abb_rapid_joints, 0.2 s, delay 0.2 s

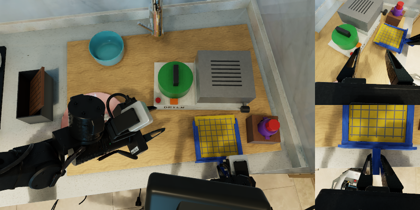R joints 56 98 -18 -46 -41 21, 245 -133 51, 62 14 -78, 20 -98 -2, 14. L joints -42 83 -43 -27 -5 25, 327 65 198, 51 -72 -48, -83 -56 -5, 45. Camera 208 44 702, 30 4 -95, 13 -99 0
T_ROB_R: MoveAbsJ [56.0,98.5,-17.7,-45.7,-40.8,21.4], vmax, fine, tool0;
T_ROB_R: g_MoveTo 13.9;
T_ROB_L: MoveAbsJ [-42.4,82.7,-42.9,-26.6,-4.5,24.8], vmax, fine, tool0;
T_ROB_L: g_MoveTo 44.6;

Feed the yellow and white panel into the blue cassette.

T_ROB_R: MoveAbsJ [55.6,101.5,-18.4,-49.7,-44.0,22.4], vmax, fine, tool0;
T_ROB_R: g_MoveTo 0.0;
T_ROB_L: MoveAbsJ [-43.6,82.7,-44.3,-24.7,-2.1,21.1], vmax, fine, tool0;
T_ROB_L: g_MoveTo 45.1;
